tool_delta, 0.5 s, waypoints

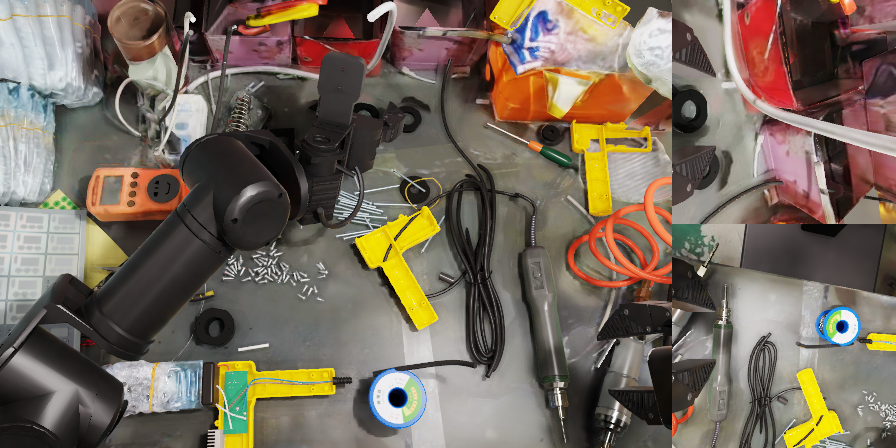R 269 544 64, -20 98 7, -11 -10 99, 44. L 43 712 451, 21 64 74, 96 0 -28, 63. Camera 749, 0 94 35, 100 0 0

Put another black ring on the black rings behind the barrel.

R500500500500500500499 L494499512501500499501
